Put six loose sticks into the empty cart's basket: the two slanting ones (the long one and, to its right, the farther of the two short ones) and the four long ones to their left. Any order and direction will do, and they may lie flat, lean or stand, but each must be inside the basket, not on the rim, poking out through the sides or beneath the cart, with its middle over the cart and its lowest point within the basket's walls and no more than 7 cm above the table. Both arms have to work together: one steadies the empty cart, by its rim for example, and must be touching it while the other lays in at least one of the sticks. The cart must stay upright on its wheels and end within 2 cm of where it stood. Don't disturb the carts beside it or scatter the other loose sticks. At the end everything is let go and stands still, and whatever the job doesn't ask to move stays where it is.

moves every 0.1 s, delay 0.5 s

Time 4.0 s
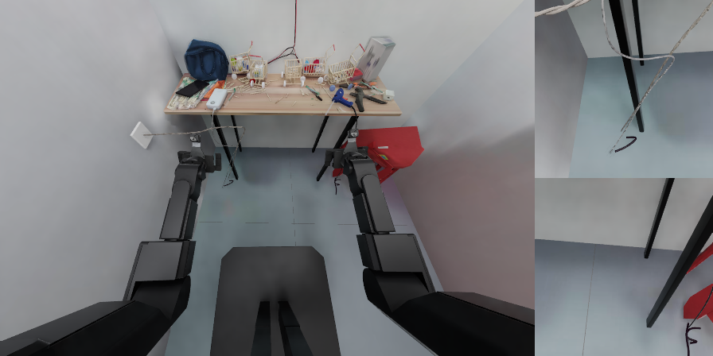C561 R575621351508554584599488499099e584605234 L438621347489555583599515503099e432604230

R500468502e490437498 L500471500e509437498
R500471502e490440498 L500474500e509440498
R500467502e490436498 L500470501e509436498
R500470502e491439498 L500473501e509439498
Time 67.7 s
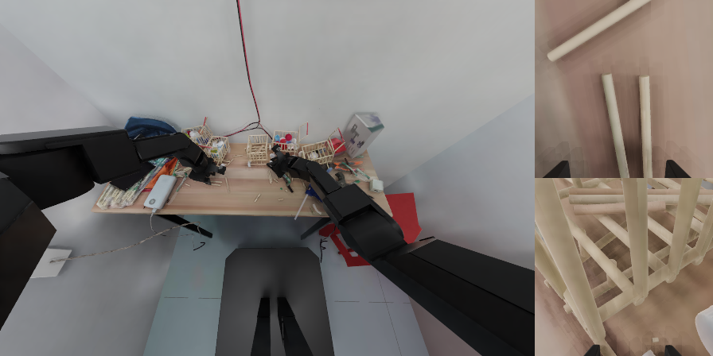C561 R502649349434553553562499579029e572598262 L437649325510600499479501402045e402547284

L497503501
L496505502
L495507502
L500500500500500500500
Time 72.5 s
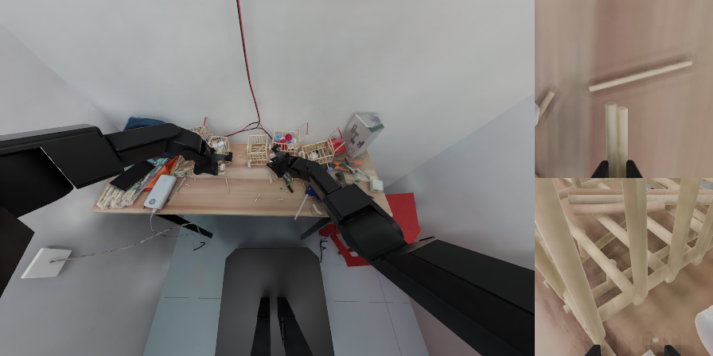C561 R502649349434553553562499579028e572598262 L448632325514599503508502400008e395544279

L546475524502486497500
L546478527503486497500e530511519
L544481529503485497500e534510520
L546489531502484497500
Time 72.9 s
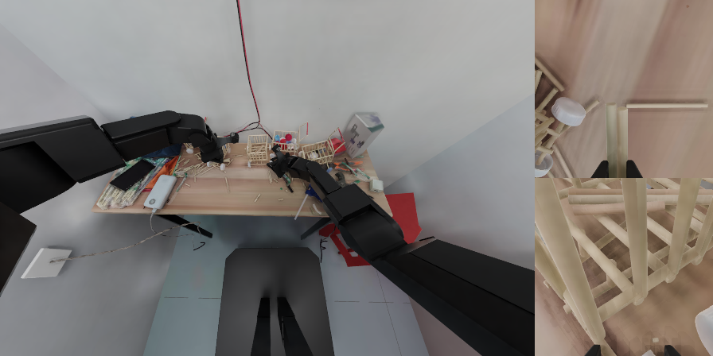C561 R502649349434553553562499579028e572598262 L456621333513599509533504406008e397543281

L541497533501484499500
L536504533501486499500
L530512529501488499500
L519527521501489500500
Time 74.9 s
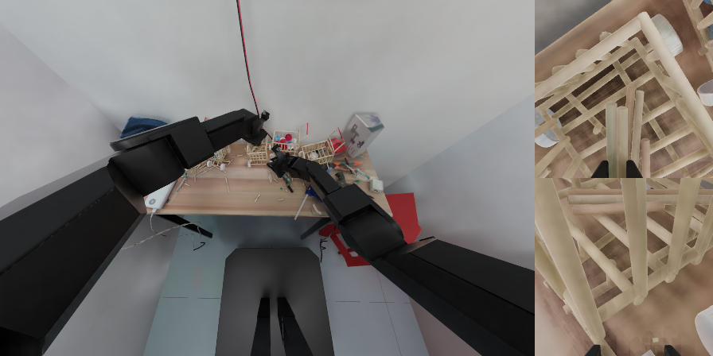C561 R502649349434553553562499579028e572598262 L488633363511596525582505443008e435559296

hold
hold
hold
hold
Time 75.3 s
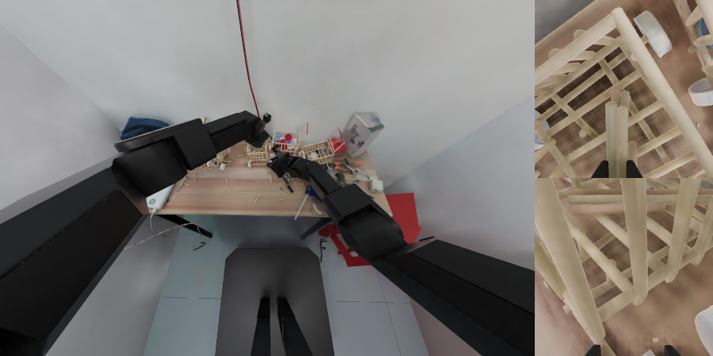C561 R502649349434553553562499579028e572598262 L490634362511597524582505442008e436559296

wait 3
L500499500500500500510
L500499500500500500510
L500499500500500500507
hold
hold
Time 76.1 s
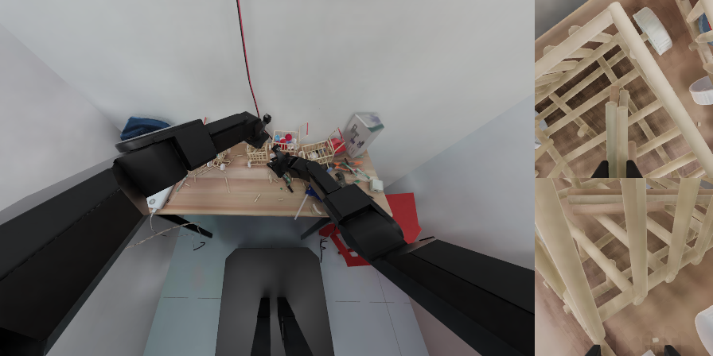C561 R502649349434553553562499579028e572598262 L490635362510597524581506442008e436559296

hold
L500491500
L500482500
L501472500
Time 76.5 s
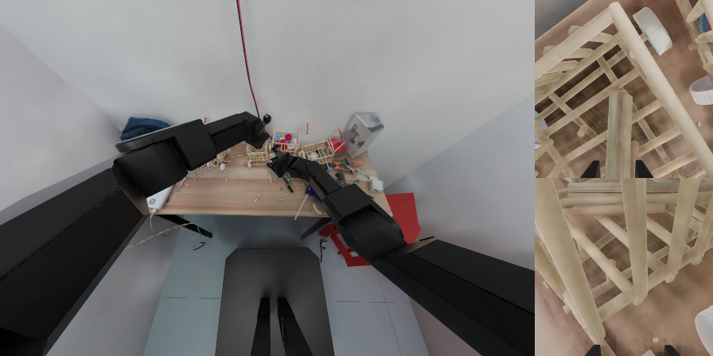C561 R502649349434553553562499579028e572598262 L490635362510597524581506442016e436559296

L498463503
L491461506502504501500
L491464504501509503500
L488466499499512505500
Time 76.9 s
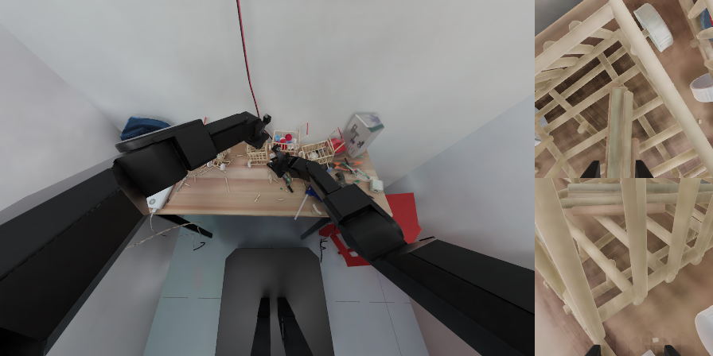C561 R502649349434553553562499579028e572598262 L490635361509597523581506442016e436559296

L484467496499514506500
L476474491499515506500
L472479488498516507500
L471488485498516507500
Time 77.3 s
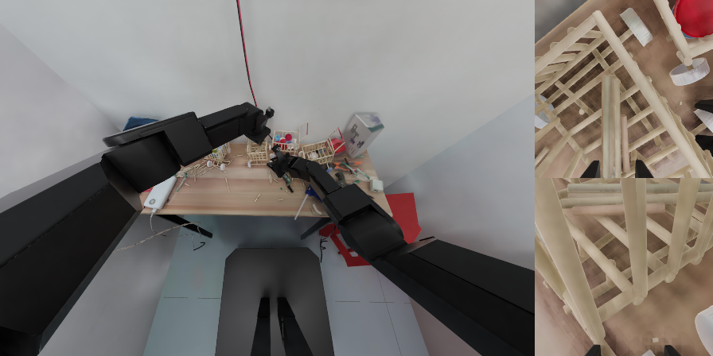C561 R502649349434553553562499579028e572598262 L491624360508597522578507438016e433555297

L473492486499516507500
L472498485498516508500
L472501486498516508500
L473504488499516508500
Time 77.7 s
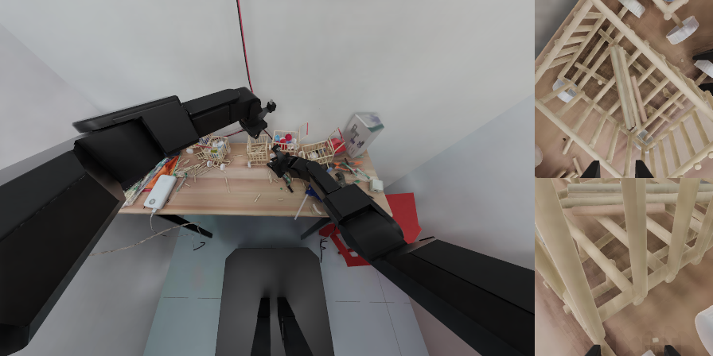C561 R502649349434553553562499579028e572598262 L486614357504598518561512422016e427547298

L473506488499516508500e489484499
L475508488498516508500e492485500
L474508489499516509500
L476512490498515508500
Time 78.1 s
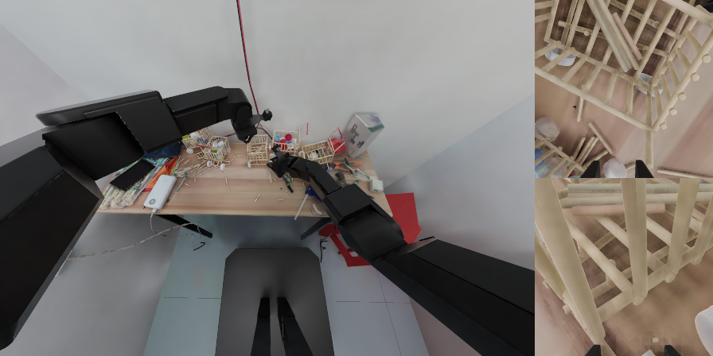C561 R502649349434553553562499579028e572598262 L478614350498599514537513408016e420543297

L477514488498516508500
L477515491498515508500
L477516491498515508500
L476518493498515508500
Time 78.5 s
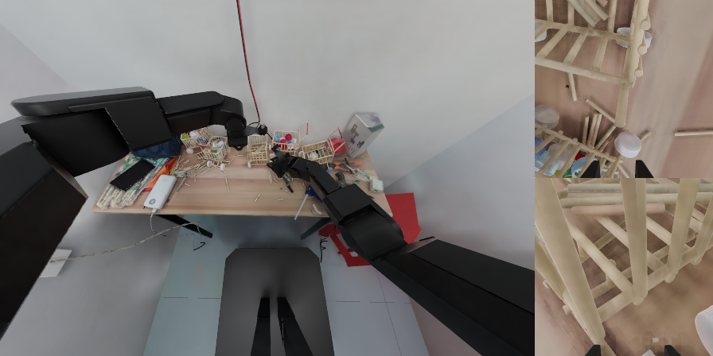C561 R502649349434553553562499579028e572598262 L471618345490599513511514402016e418539297

L478520491497515508500
L478525492498514509500
L482528492497515508500
L486532494497513506500
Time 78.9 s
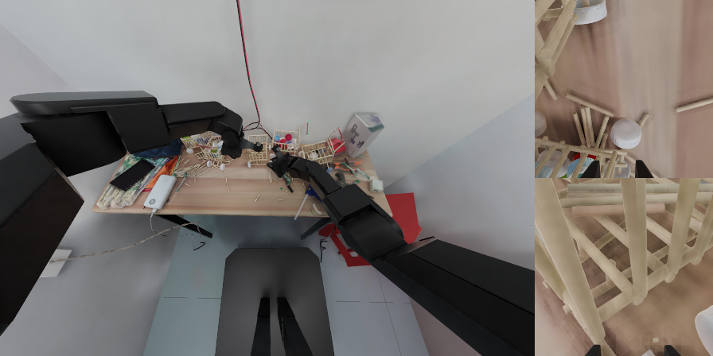C561 R502649349434553553562499579028e572598262 L465625339483598514484511402016e418539297

L488535496497510505500
L487530499498504503500
L488525502
L491514502
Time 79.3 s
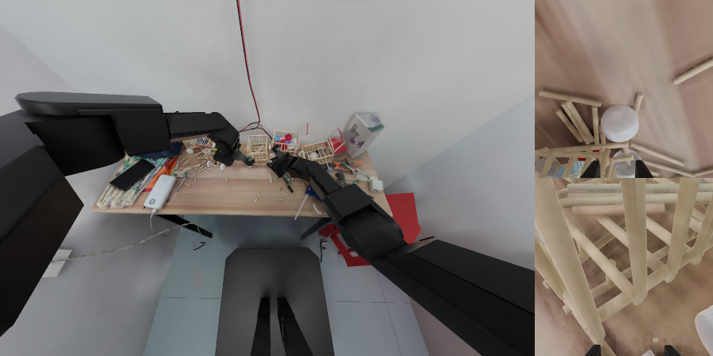C561 R502649349434553553562499579028e572598262 L456633338475595518460506409016e420540298

L496505500
hold
hold
hold
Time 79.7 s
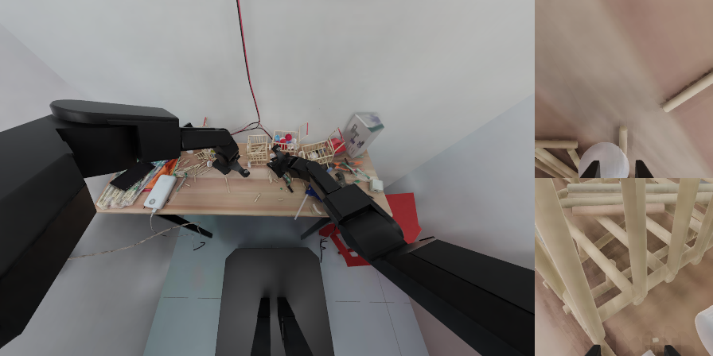C561 R502649349434553553562499579028e572598262 L452645337472594518448501414016e424544298

L499503499
L498506499
L496507500
L495508499499499501500
L496507500
L497507500
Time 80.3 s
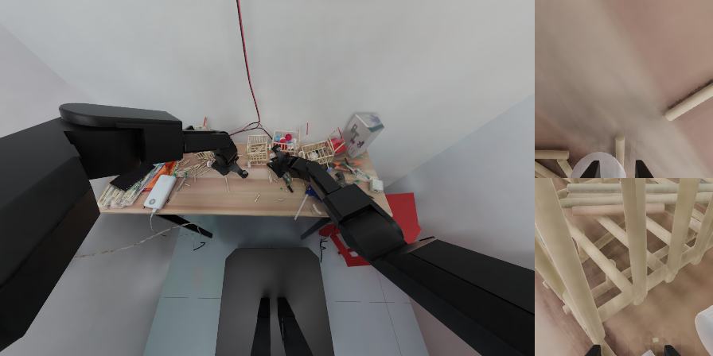C561 R502649349434553553562499579028e572598262 L451647338471594518449501414016e426546298

L497507500
L497508499
L498508499
L500508498
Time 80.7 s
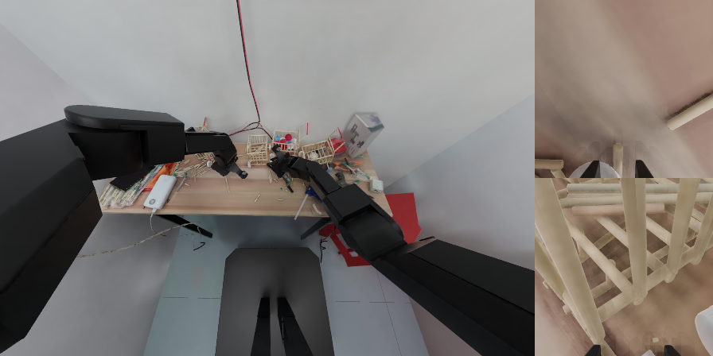C561 R502649349434553553562499579028e572598262 L450650338471594517450501413016e427547298

L500500500
hold
L500499500
L500499499
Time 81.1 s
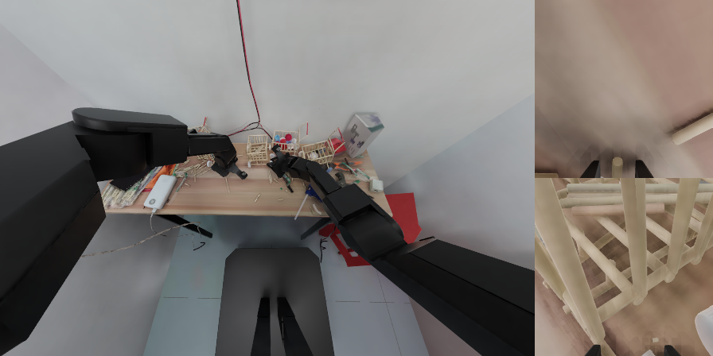C561 R502649349434553553562499579028e572598262 L449652338471594517450501413017e428548299

L500498499
L500498499
L500498499
L501498499
L501499499500500499487
L501501499500500499487
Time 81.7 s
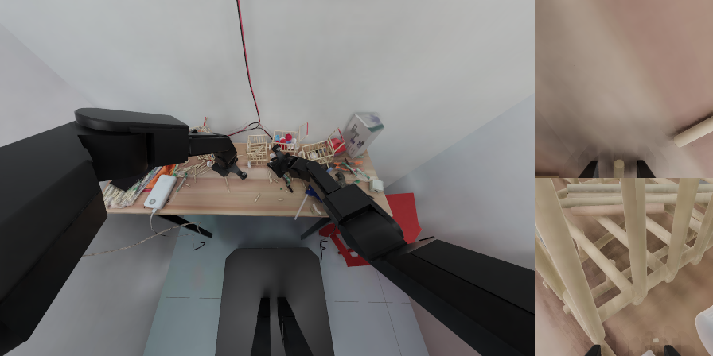C561 R502649349434553553562499579028e572598262 L449652339471594517450500413018e428548299

hold
hold
hold
hold
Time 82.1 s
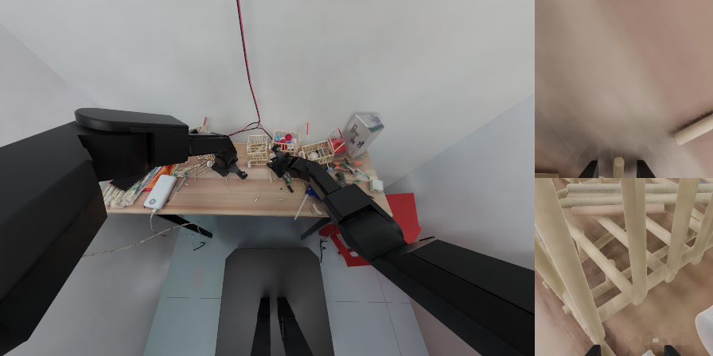C561 R502649349434553553562499579028e572598262 L449652339470594517450500413014e428548299

L502499498
L506498496
L512498492
L516498490
L519499486
L523500484
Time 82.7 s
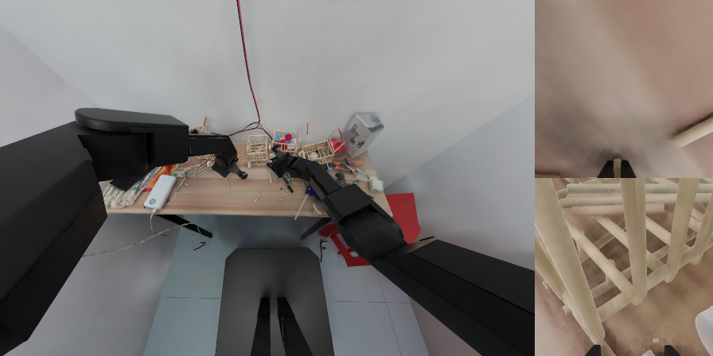C561 R502649349434553553562499579028e572598262 L449652339470594518450500413003e428548299

L526501483
L529501483
L531500485
L532500486499501497500
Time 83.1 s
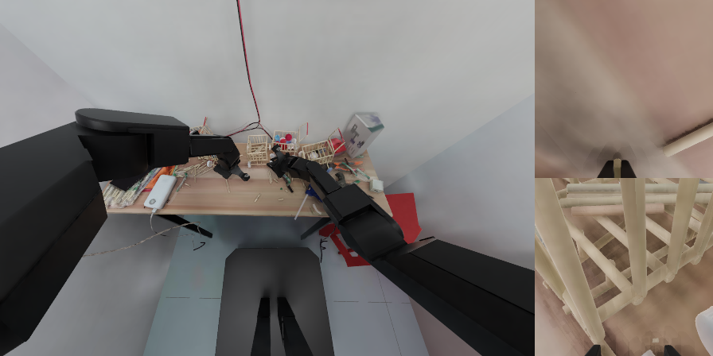C561 R502649349434553553562499579028e572598262 L452651336469593518450500413003e428548299

L526500489
L521500490
L515499494
L511499496
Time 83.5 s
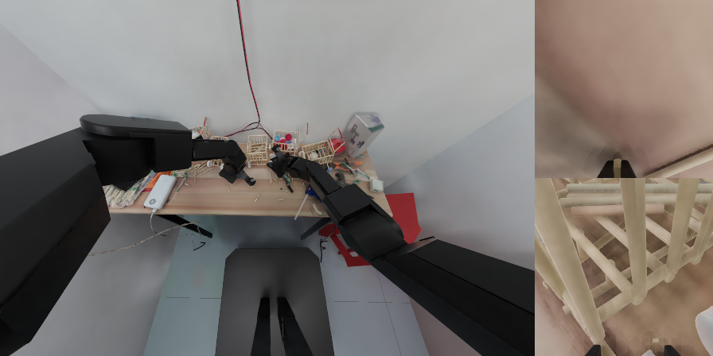C561 R502649349434553553562499579028e572598262 L459651331468593518451500413003e429551298

L508499498
L508499498
L507499499
L507499499
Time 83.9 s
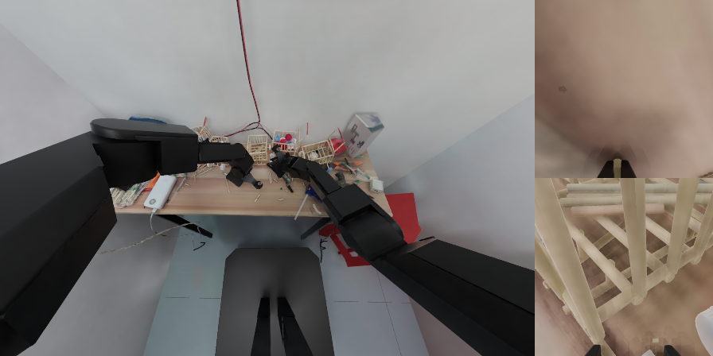C561 R502649349434553553562499579028e572598262 L465652327469594518450500413003e431552298

L506500499
L504500499
L502500499
hold
hold
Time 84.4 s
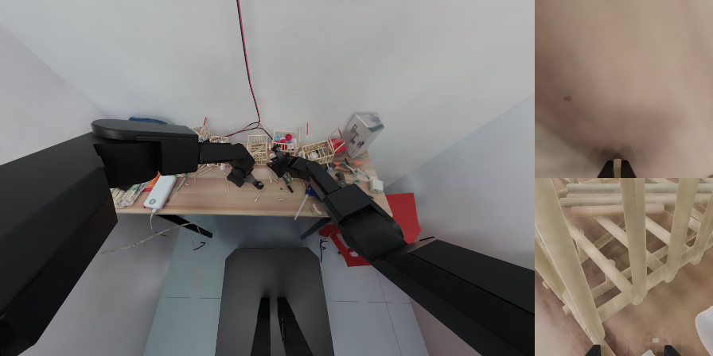C561 R502649349434553553562499579028e572598262 L466651327470594517450500413003e431553298

hold
L500501500500500500519
L500502500500500500519
L498500501499500498513
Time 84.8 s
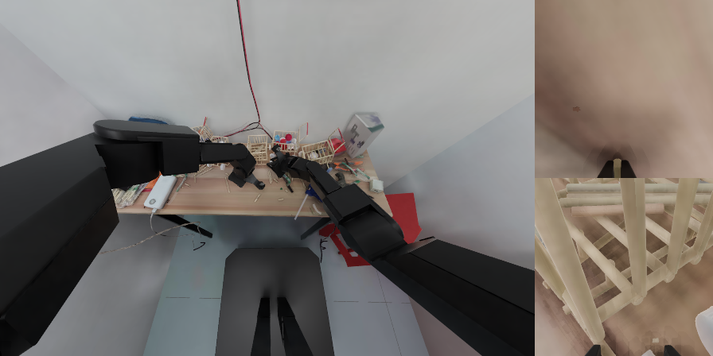C561 R502649349434553553562499579028e572598262 L467652327471594517450500413003e431553298

L496498503498500496500
L490495506496500494500
L484492509496499493500
L478491512496498492500
L475490515496498492500
